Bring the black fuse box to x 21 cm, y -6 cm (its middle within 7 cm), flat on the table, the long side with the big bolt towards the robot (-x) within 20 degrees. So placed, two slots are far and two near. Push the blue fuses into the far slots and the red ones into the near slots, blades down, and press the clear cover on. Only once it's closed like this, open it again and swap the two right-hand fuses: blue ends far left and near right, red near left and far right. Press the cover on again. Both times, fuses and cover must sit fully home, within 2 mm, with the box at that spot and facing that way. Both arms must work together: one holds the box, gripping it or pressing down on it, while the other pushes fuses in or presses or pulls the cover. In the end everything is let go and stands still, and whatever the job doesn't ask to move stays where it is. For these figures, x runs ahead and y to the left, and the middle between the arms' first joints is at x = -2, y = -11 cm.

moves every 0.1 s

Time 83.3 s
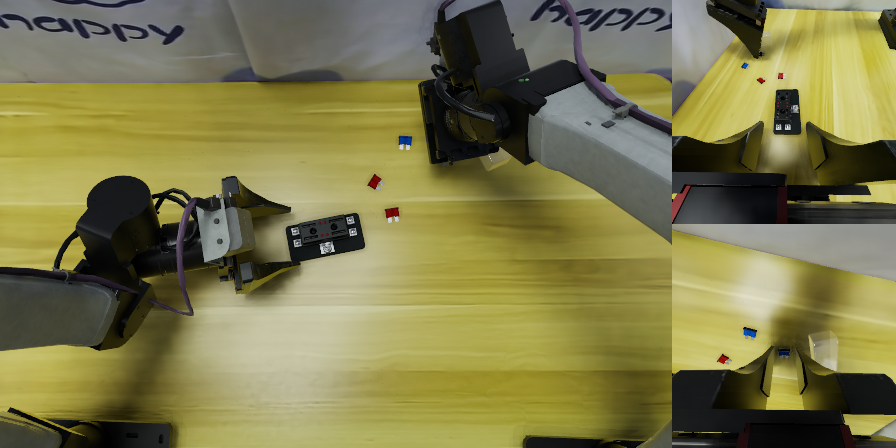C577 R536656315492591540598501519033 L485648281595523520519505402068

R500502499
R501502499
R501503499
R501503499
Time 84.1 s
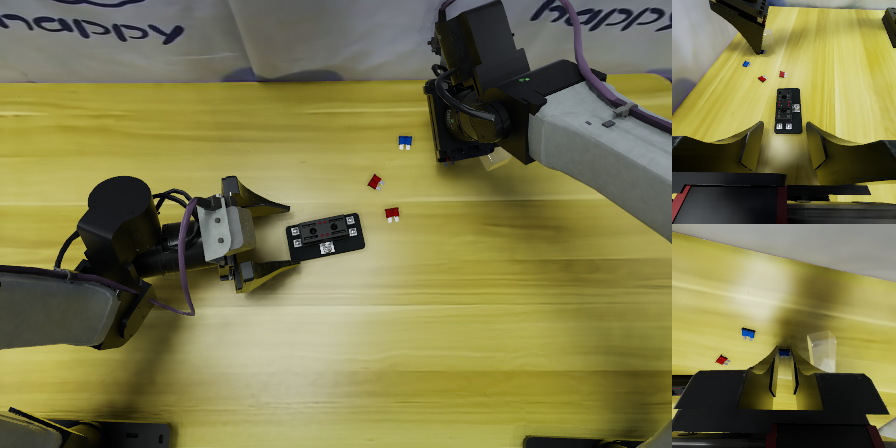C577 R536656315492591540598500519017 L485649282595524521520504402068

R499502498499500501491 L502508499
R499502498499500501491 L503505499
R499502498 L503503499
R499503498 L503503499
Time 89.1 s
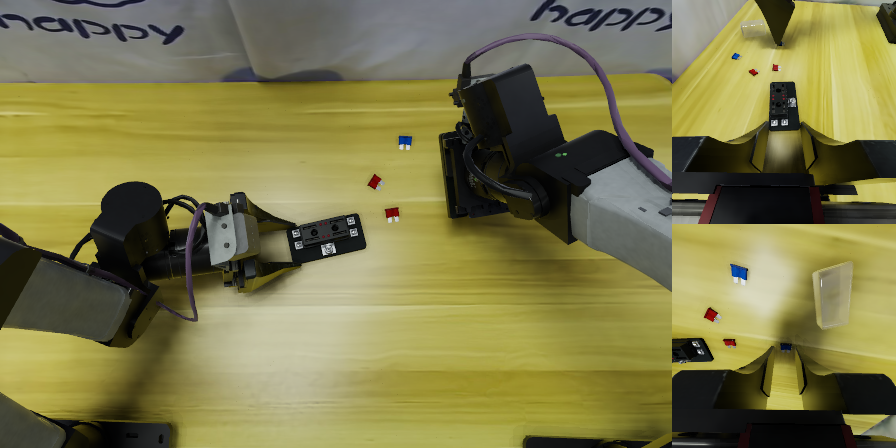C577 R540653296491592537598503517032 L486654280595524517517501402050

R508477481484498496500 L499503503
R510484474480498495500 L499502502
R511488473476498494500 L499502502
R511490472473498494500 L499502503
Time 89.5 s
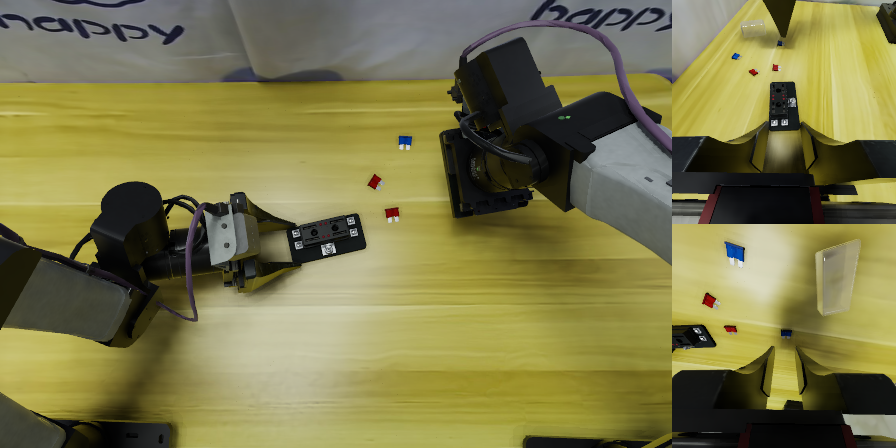C577 R540650292494598521598502517032 L486654280595524517517501402050

R505489494479499496500 L499503503
R500488510487499498500 L499502503
R497488520493499500500 L499502502
R498488515495499500500 L499503503
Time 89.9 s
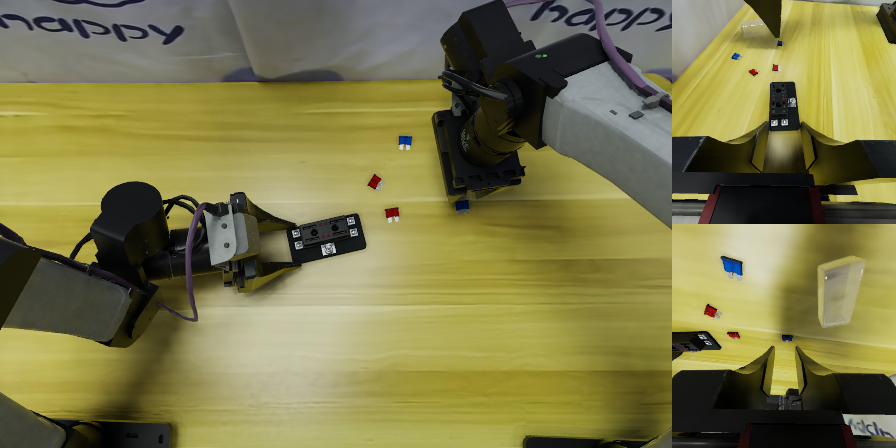C577 R539650297496599509599503516032 L486654280595524517517501402050

R500491511496499500500 L498502503
R501495508496499499500 L498502503
R503495504497499499500 L499503502
R504497500496498499500 L499503502
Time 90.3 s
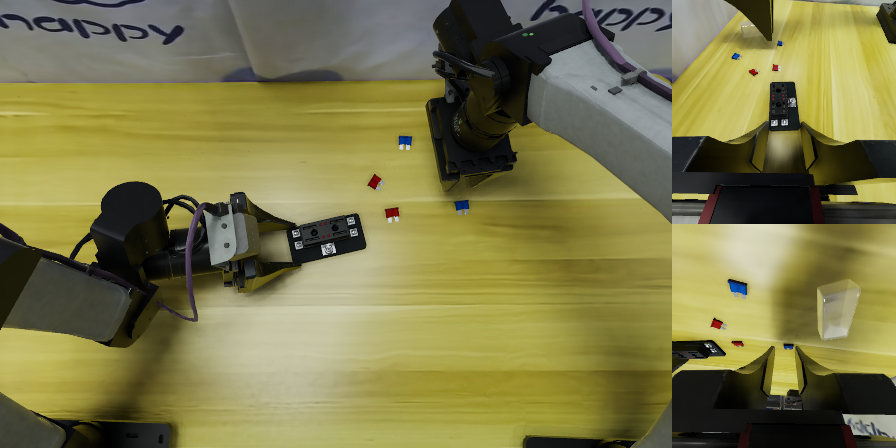C577 R538652301496600507599503515032 L486654280595524517517501402050

R505497497496498499500 L499502502
R505498497496498499500 L499502502
R505496497497498499500 L499502502
R504496497497498499500 L499502502
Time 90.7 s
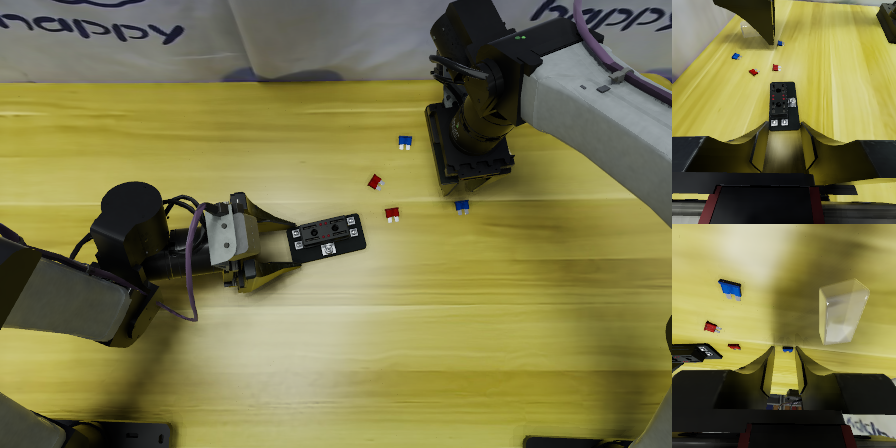C577 R538654300497600505599502515032 L486654280595524517517501402050

R504496497497498499500 L499503502
R505499496496498499500 L499503502
R505499496496498499500 L499502502
R504496497497498499500 L499503502
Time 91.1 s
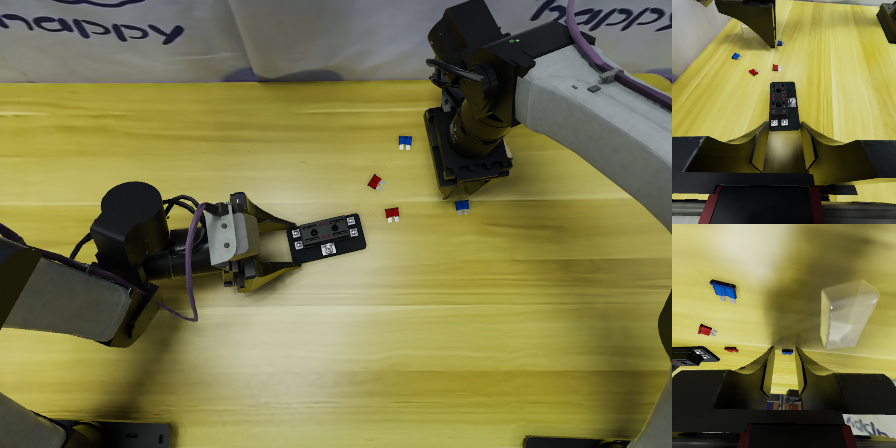C577 R539657299498600503599502515032 L486654280595524517517501402050

R504493498 L499502503
R504491499 L498502503
R504491499 L498502503
R504491499 L499503502
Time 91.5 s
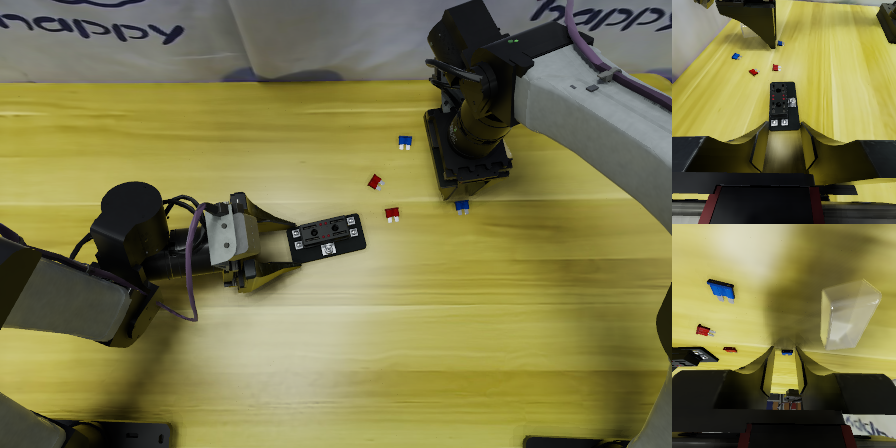C577 R539657299498600502599502516032 L486654280595524517517501402050

R503491499 L499502502
R502493499 L499502502
R501495498 L499502502
R501497499 L499503502
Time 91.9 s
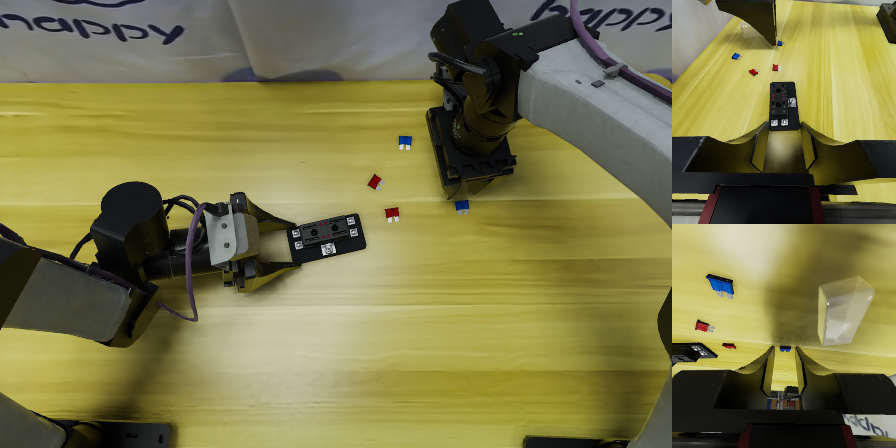C577 R540655299499600500599501517032 L486654280595524517517501402050

R500498500 L499502502
R499498501 L499502502
R499498501 L499502502
R499498501 L499502503
R499498501 L498502503
R499498501 L499502503
R499498501 L499503502
R499498501 L499502502
R499498501 L499502503
R499498501 L499503502
R499498501 L499502502
R499498501 L499502503
R499498501 L498503503
R499499501 L499503502
R499499501 L499503502
L499503502
R500501499500503500500 L498503502
R501503497499507500500 L499503502
R502505495499509500500 L499503502
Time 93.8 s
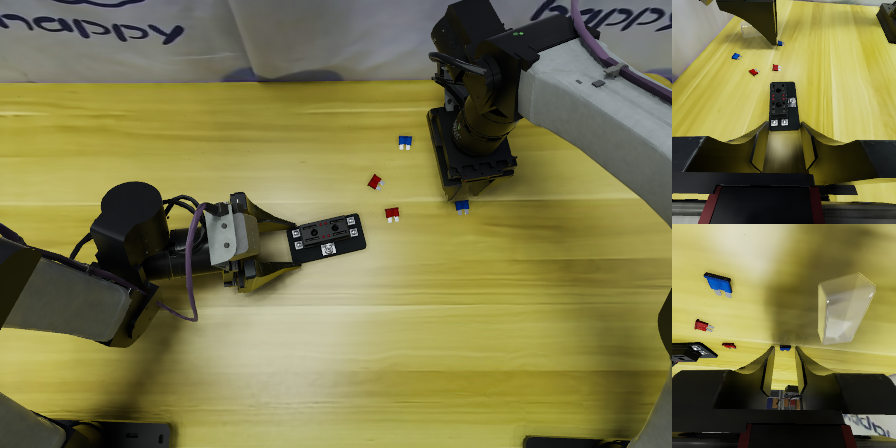C577 R540655298499600500599501515032 L486654280595524517517501402050

R502505496499508500500 L499503502
R503505496499506500500 L499503502
R503504498499504500500 L499503502
R503505498 L499503502
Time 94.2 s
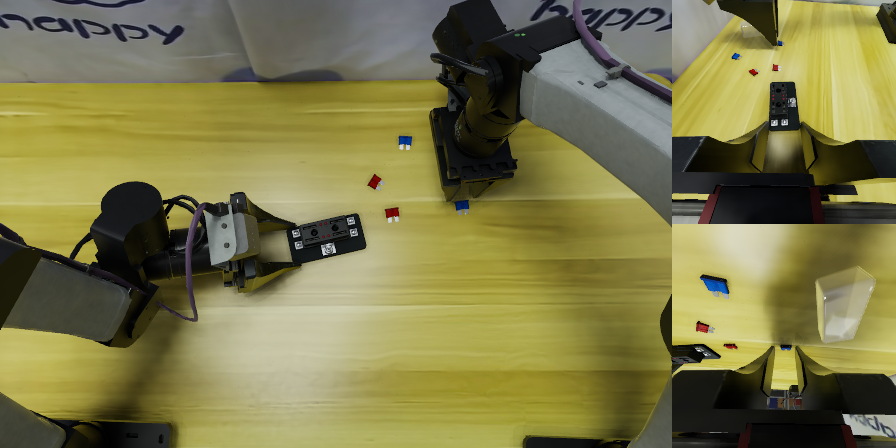C577 R540655298498600500599502511032 L486654280595524517517501402050

R503505497 L498503502
R502505497 L498503502
R502504498 L498503502
R501502499 L499503502
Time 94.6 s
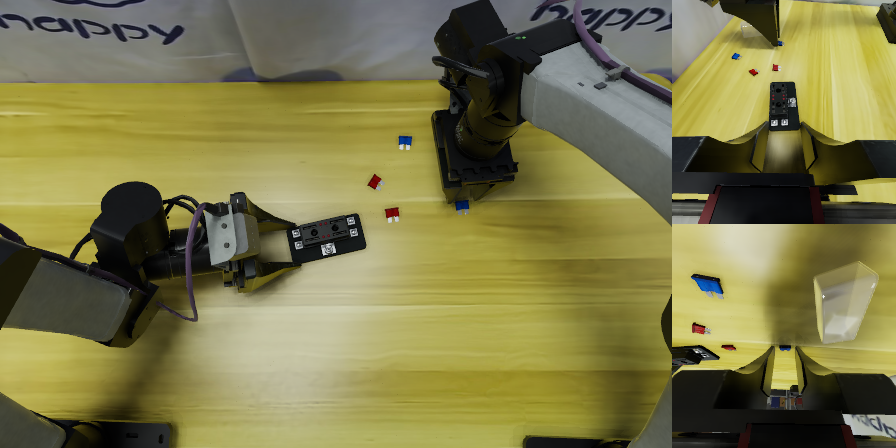C577 R540656297499600499600502509032 L486654280595524517517501402050

L499503502
L499502502
L499502502
L499503502
L499503502
R500502499 L499502502
R501504499499500499500 L499503502
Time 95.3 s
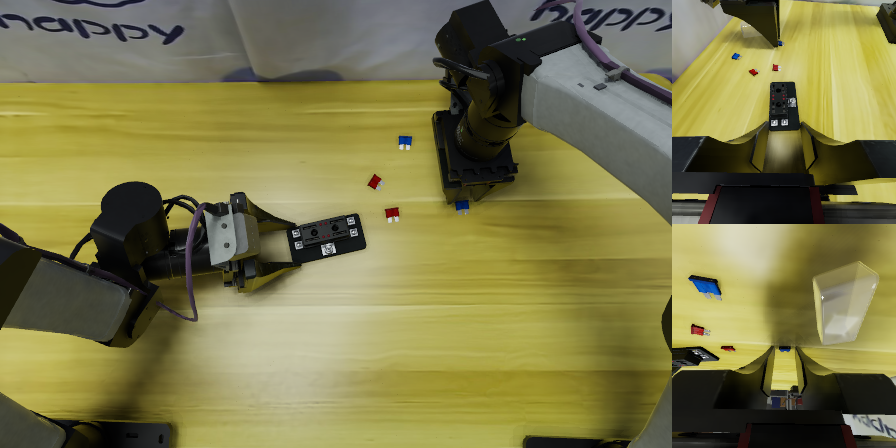C577 R540657297499600499600502509032 L486654280595524517517501402050

R501505498 L499502502
R501506498498500499500 L498502503
R501507498 L498503503
R501508497497499499500 L499502502
R501508497497499499500 L499502502
R501508498497499499500 L499502502
R501508498497500499500 L499502502
R501508497497500499500 L499503502
R501508498497499499500 L499502503
R501508498497499499500 L499502503
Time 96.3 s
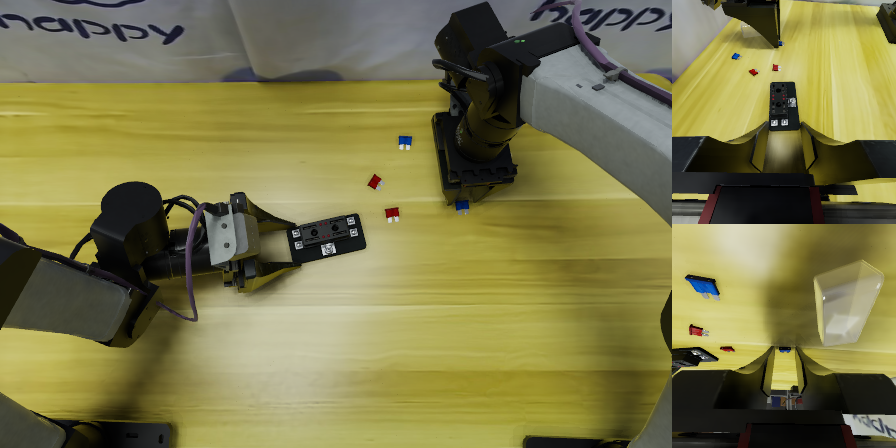C577 R540657297499600498600502509032 L486654280595524517517501402050

R501507498 L499502502
R501505499 L499502502
R501505499 L499502503
R501505499 L499502503
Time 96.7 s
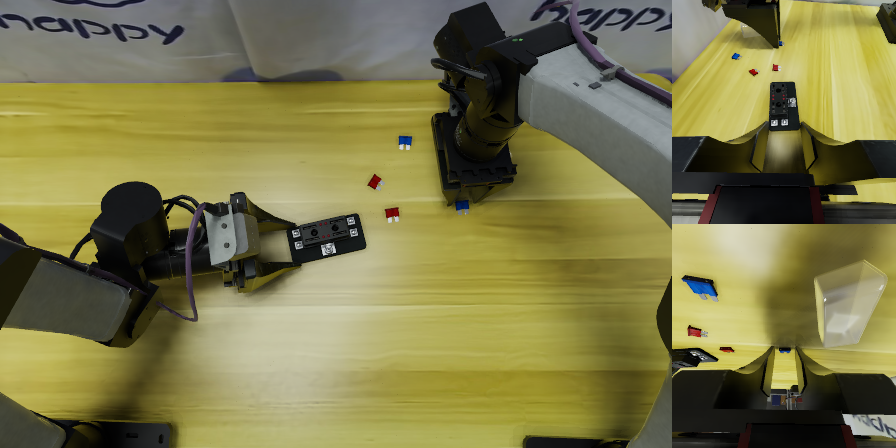C577 R540657297499600497600501509032 L486654280595524517517501402050

R501505499 L499503502
R501505499 L499502503
R500498501501499500500 L498503503
R500491504503498501500 L498502503
R500492504502498500500 L499502502
R500493503 L499503502
R500493503 L499503502
R500493503 L499502502
R500493503 L499502502
R500493503 L499503502
R500494503 L499502503
R500494502 L499502503
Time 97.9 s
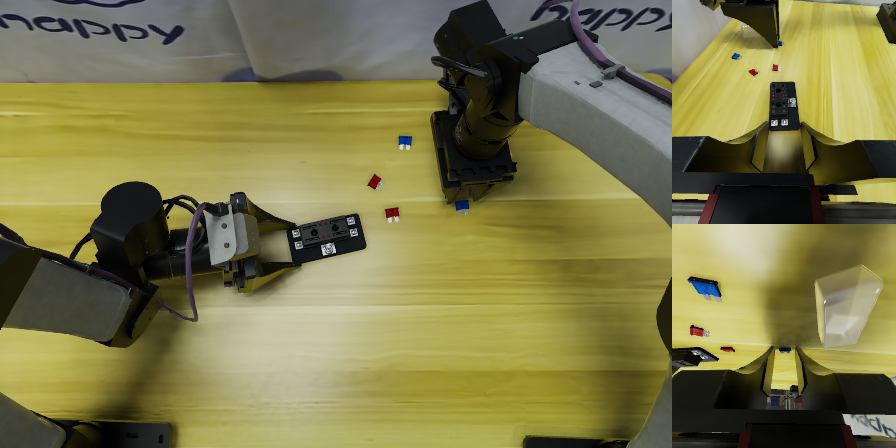C577 R540657298498600498600502510032 L486654280595524517517501402050

R501495501 L499503502
R501496500 L499502502
R501496500 L499502503
R501496500 L498502503
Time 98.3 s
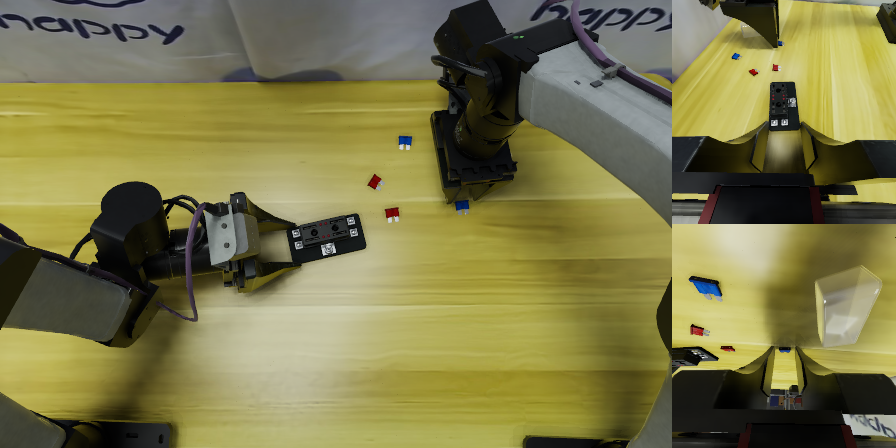C577 R540657298499600498599502510032 L486654280595524517517501402050

R500496500 L498503502
R500496500 L499502502
R500496501 L499502502
R500497501 L499502502
R500497501 L499502503
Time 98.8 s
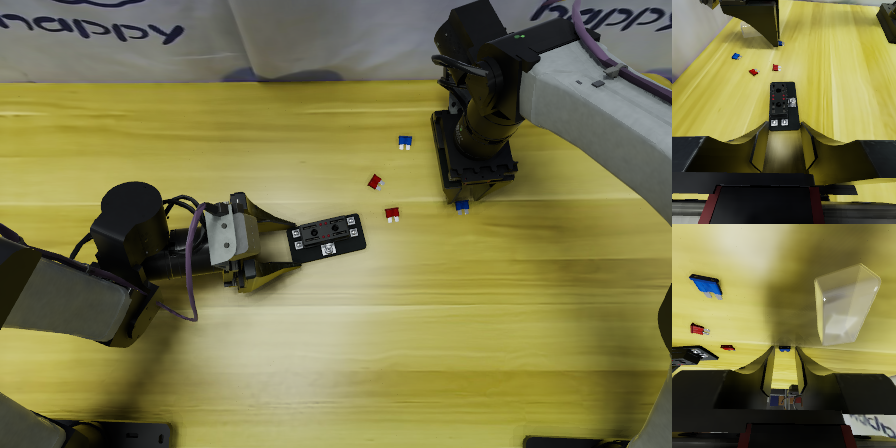C577 R540656297498600498599502510032 L486654280595524517517501402050

R500498501 L499502502
L499503502
L499502502
L499502503
R500503499 L498502503
R501506498498500499500 L498503502
R501506498 L499503502
R501508497 L499503502
R501510497 L499502502
R501511496497500499500 L499503502
R502513496497500499500 L499503502
R502512496497500499500 L499502502
R502512496497500499500 L499503502
R501512496497500499500 L499502502
R501512496497500499500 L498502503
R502512496497500499500 L498503503
R501512496497500499500 L499503502
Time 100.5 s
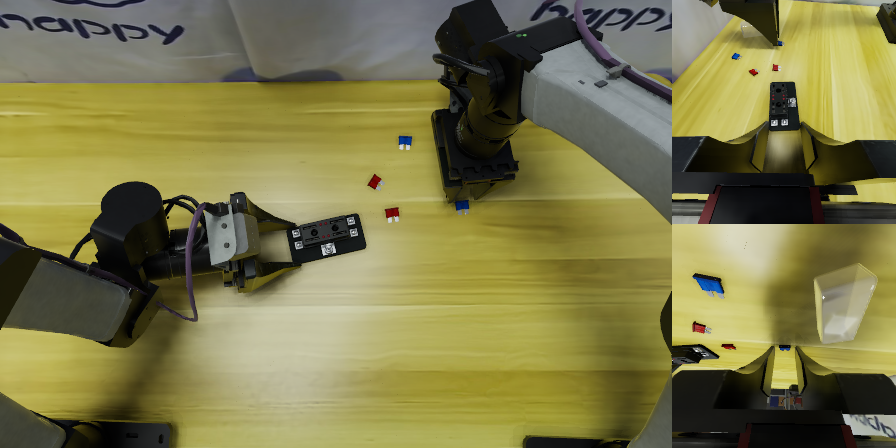C577 R540656298498600498599502510032 L486654280595524517517501402050

R501512496497500499500 L499502502
R501511497 L499502502
R501507498 L499502502
R501505498 L499502502
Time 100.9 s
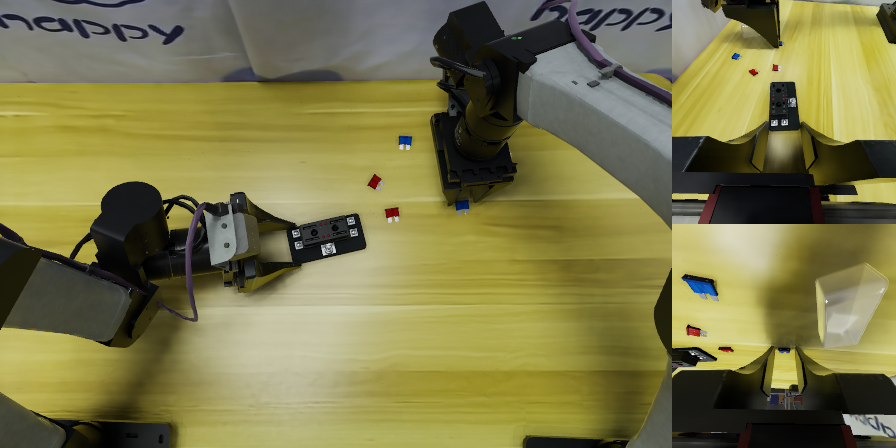C577 R540657297499600497599501510032 L486654280595524517517501402050

R501505498 L499503502
R501505498499500500475 L499503503
R501505498499500500475 L499502502
R500505498499501500485 L499503502
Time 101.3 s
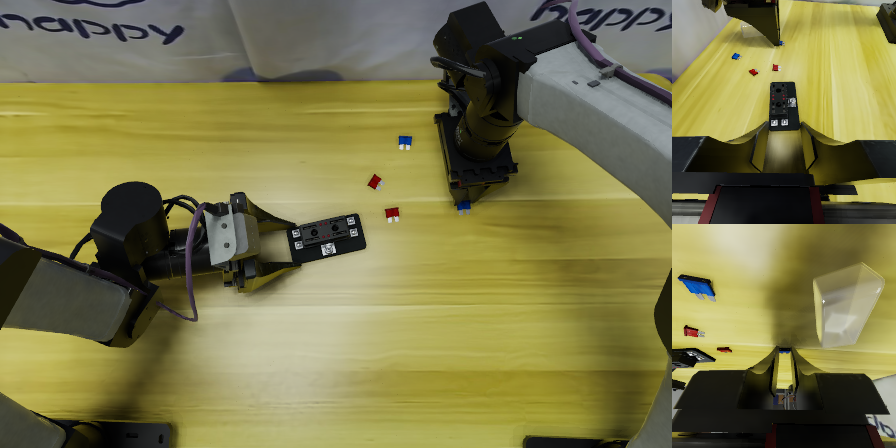C577 R541657297500600497599500510018 L486654280595524517517501402050

R499505499499501500491 L499502503
R499505499499500500491 L498502503
R499505499499500500491 L498502503
R499505499 L499503502
R499505499 L499503502
R499505499 L499502502
R499505499 L499503502
R499505499 L499503502
R499505499 L499502502
R499505499 L499503502
R499505499 L499503502
R497482505506500503490 L498502503
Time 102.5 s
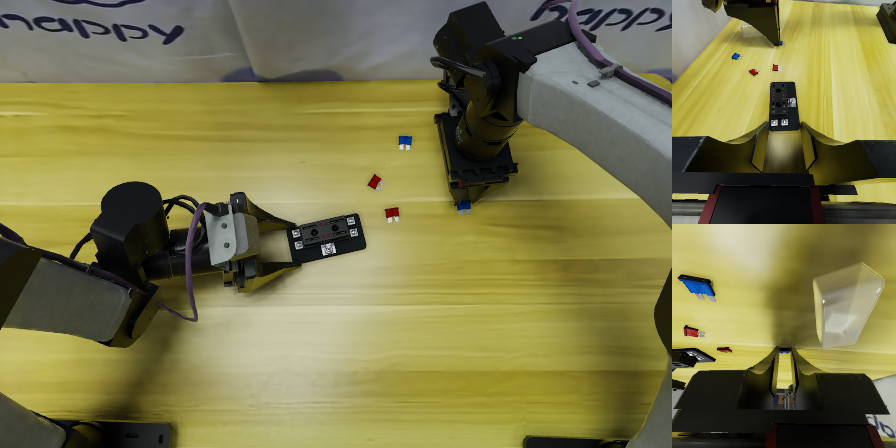C577 R541657297500600497599500510018 L486654280595524517517501402050

R494460512512501506490 L498503503
R490447519519499507490 L499503502
R484435526526498508490 L499503502
R479443535531497507490 L499502502
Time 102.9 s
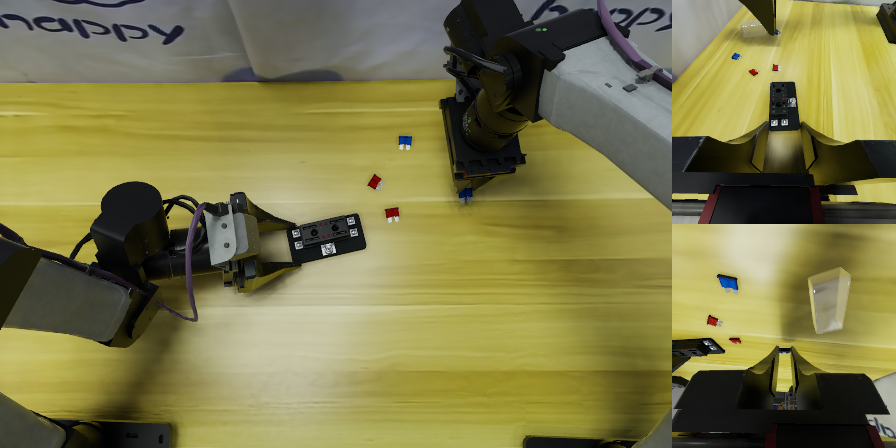C577 R539648301495599509599504511018 L486654280595524517517501402050

R478458540532496505490 L499503502
R474474542532495502490 L499503502
R473479545533496501490 L499502502
R471473549536497502490 L499503502
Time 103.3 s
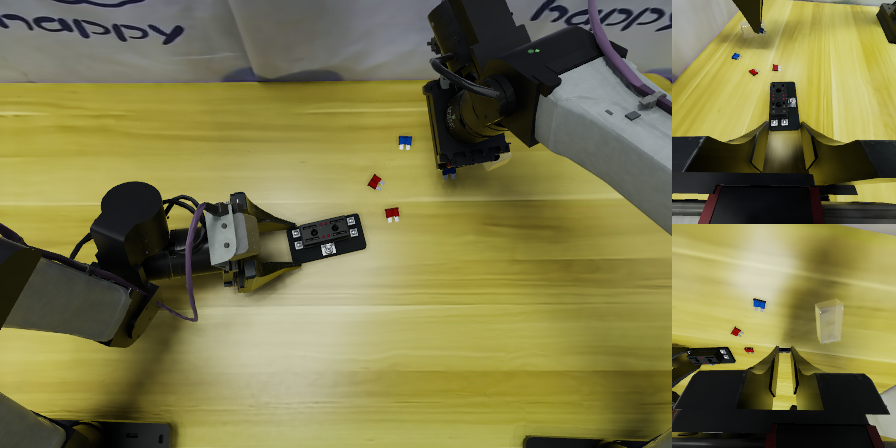C577 R533648308494595529599501517018 L486654280595524517517501402050

R470466553539498503490 L499502502
R468457553540499505490 L499503503
R466450553541499506490 L498503503
R465442550542500507490 L498502503
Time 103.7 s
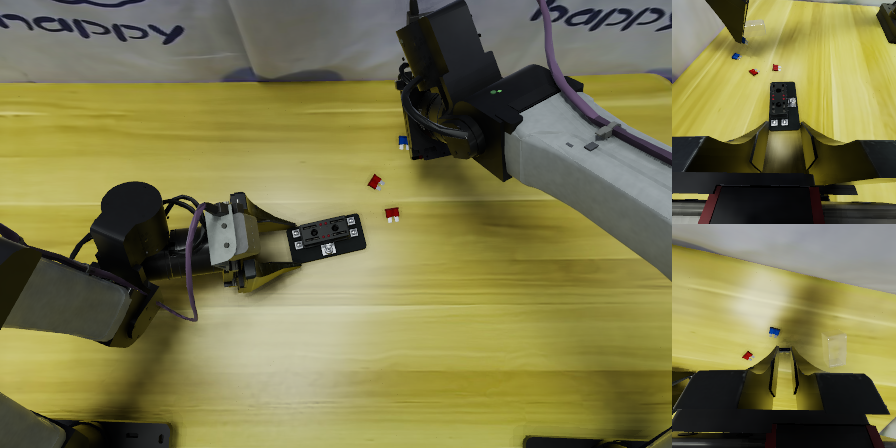C577 R526648317492585552598497520018 L486654280595524517517501402050

R473444541534501507490 L499502502
R474440538534502508490 L499502502
R473436536536503509490 L499503502
R469432533539503510490 L499503502
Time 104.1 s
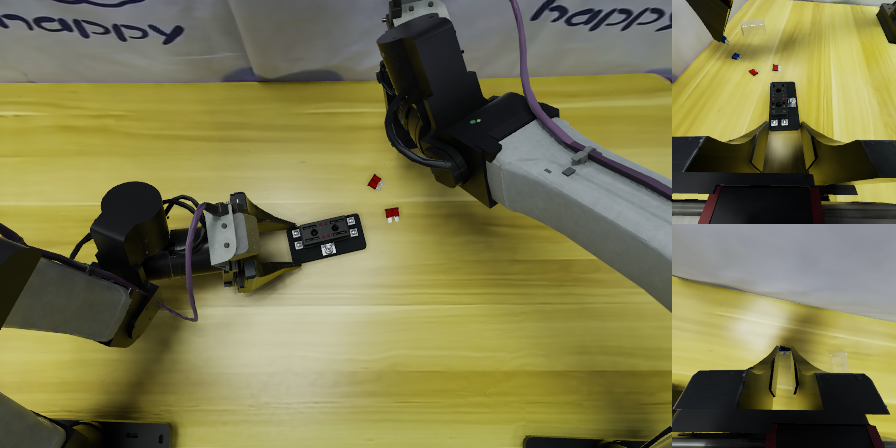C577 R520645323490572569598494520018 L486654280595524517517501402050

R473436528532503510490 L499502502
R473429526533504512490 L499502502
R482433523528504511490 L499503502
R479431519530504512490 L499503502
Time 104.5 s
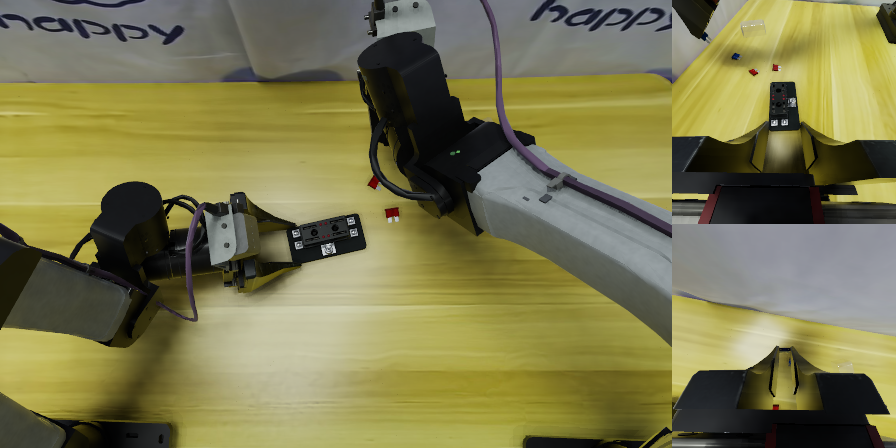C577 R514640326489558581598494518018 L486654280595524517517501402050

R473427512533504514490 L498502503
R477431510529504514490 L498503503
R475426507531505516490 L499503502
R483429510527505515490 L499502502
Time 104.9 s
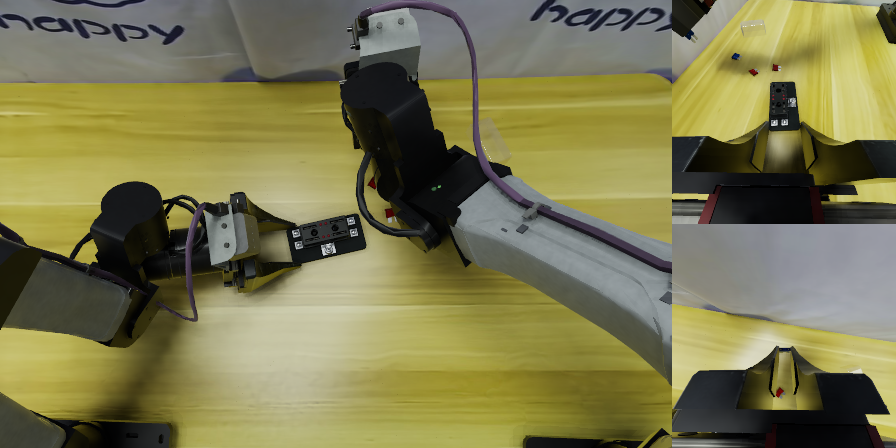C577 R508636326487544589598496517018 L486654280595524517517501402050

R481427500529506517490 L499502502
R477425490531505520490 L499502502
R481429491528505518490 L499503502
R481432485526504519490 L499502503
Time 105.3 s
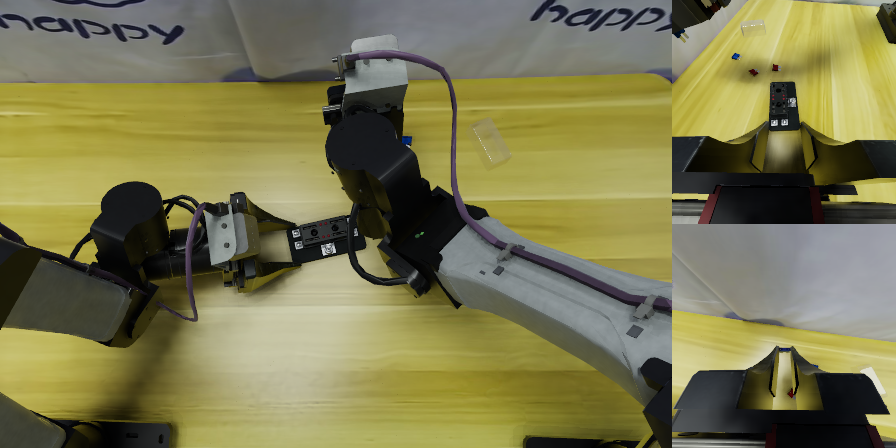C577 R502632321485529594599499516018 L486654280595524517517501402050

R485434480525504521490 L499502503
R487439471525504521490 L499503502
R485446465522502520490 L499503502
R487450465519501519490 L499502503
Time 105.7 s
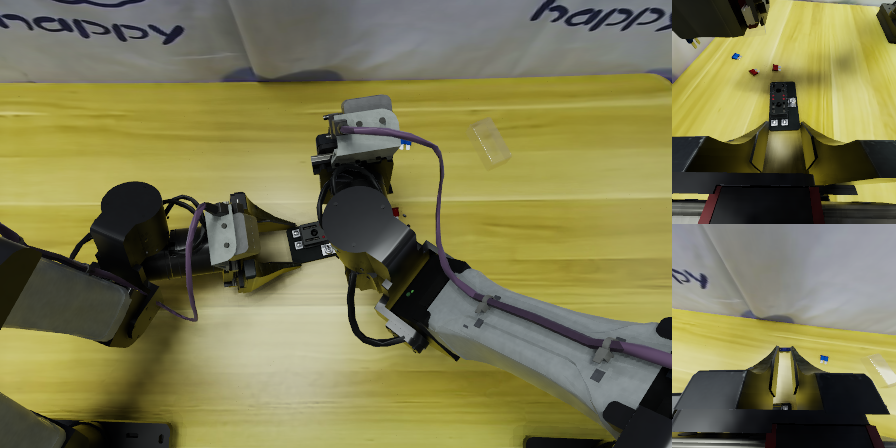C577 R498631309482517597598503518018 L486654280595524517517501402050

R491455465517501519490 L498503502
R495454477514502518490 L498502503
R496456476513502517490 L499502502
R498460473512501516490 L499503502
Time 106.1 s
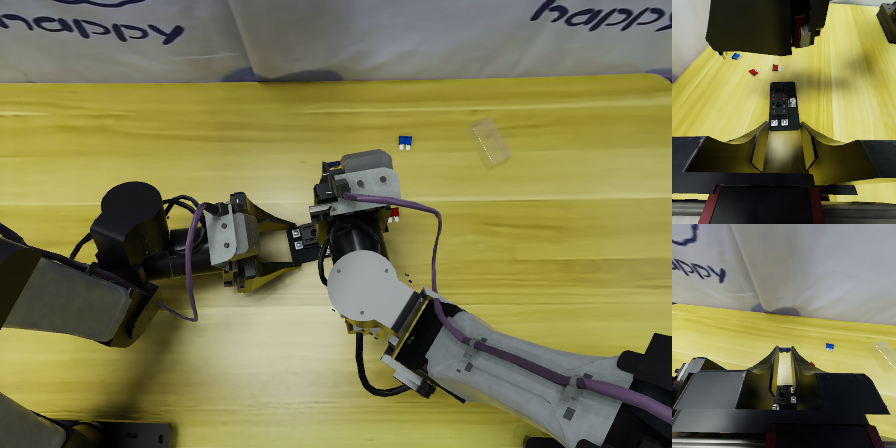C577 R497632299479511597598506521018 L486654280595524517517501402050

R499467464511500515490 L499503502
R497465472510500515490 L499503502
R499468477509500514490 L499502502
R501474479507501513490 L499502502
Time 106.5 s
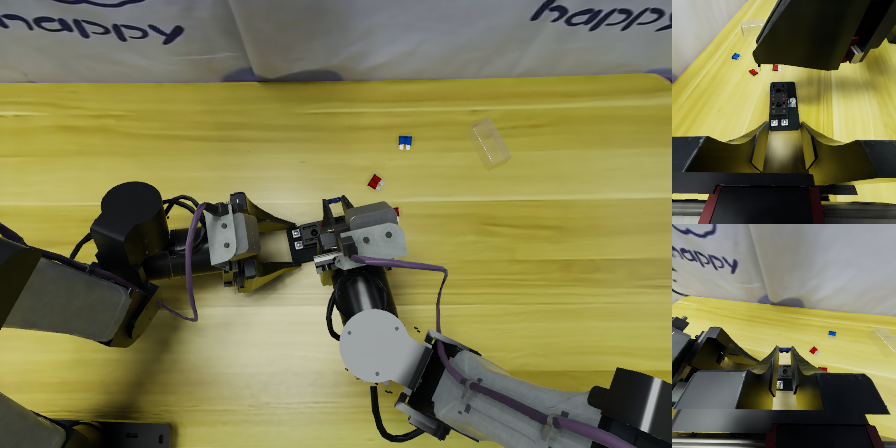C577 R497634289475508597597507524018 L486654280595524517517501402050

R502481482506501511490 L498502503
R498483488505501509490 L499502503
R498485497504502508490 L499503502
R498492500503502506490 L499502502
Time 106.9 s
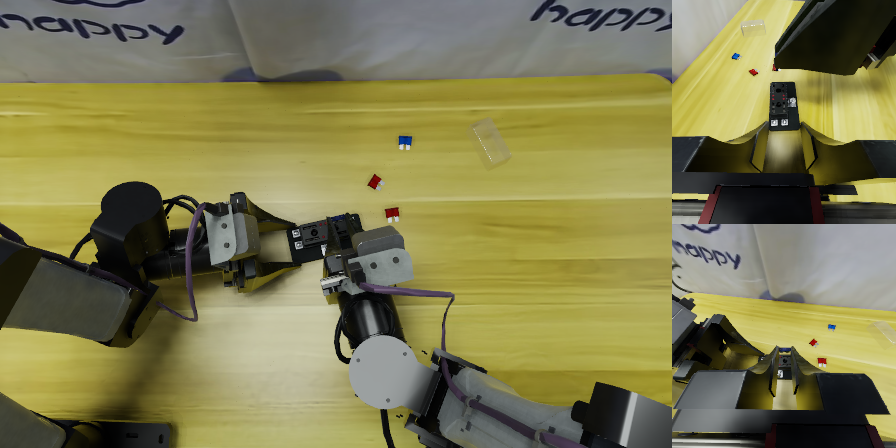C577 R498636285474507596597507525018 L486654280595524517517501402050

R498496500502502504490 L499502502
R498498499502502504490 L499502502
R497491500503502505490 L499502502
R497490500503502505490 L499502503
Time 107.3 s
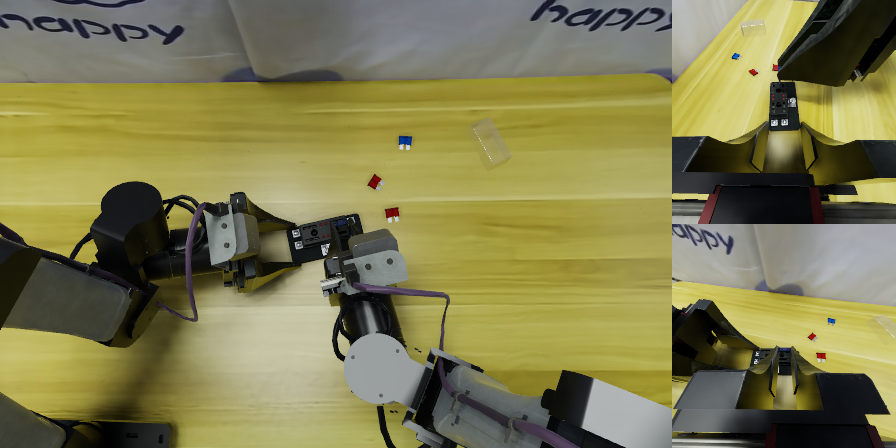C577 R499641285475510596597503525018 L486654280595524517517501402050

R496489500503501506490 L498503503
R496490500503501505490 L499502502
R496488500503501506490 L499502502
R496487500503501506490 L499503502
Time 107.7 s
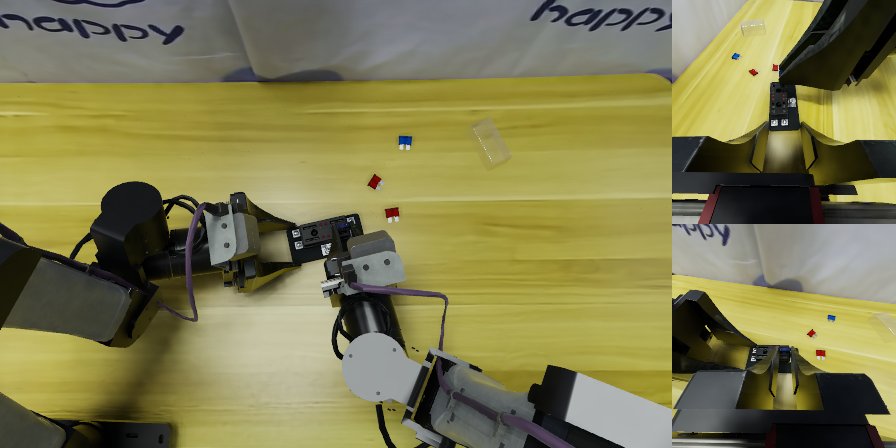C577 R499644284475512596597501525018 L486654280595524517517501402050

R496488500503501506490 L498502503
R496490500503501505490 L499502503
R496491500503501505490 L499503502
R495488500503501506490 L499503502
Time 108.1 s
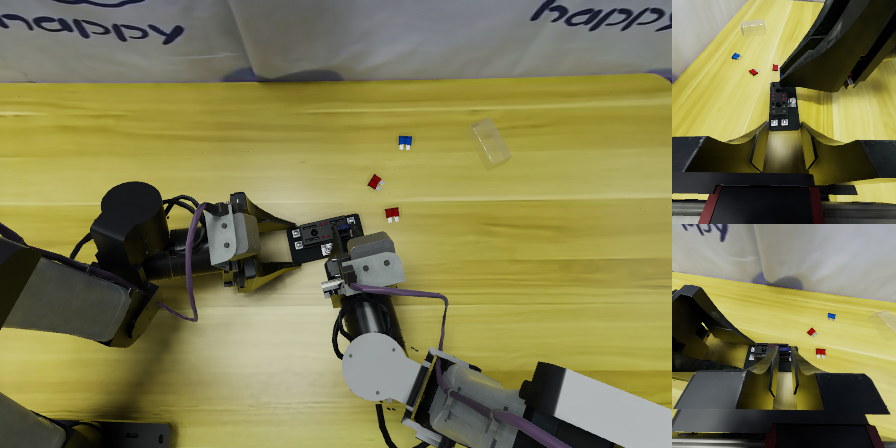C577 R500645284476512596597500525018 L486654280595524517517501402050

R495488500503501505490 L499502502
R495488500503501505490 L499502502
R495488500503501505490 L499503502
R495488500503501505490 L499502503
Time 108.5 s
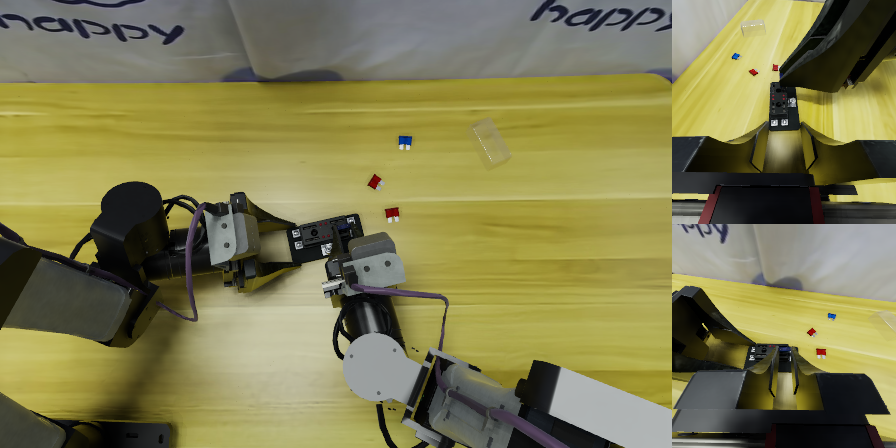C577 R500645284476512596597501524018 L486654280595524517517501402050

R495488500502501504490 L499502503
R496488500502501504490 L499502503
R496488501502501504490 L499502503
R496488502502501504490 L499503502
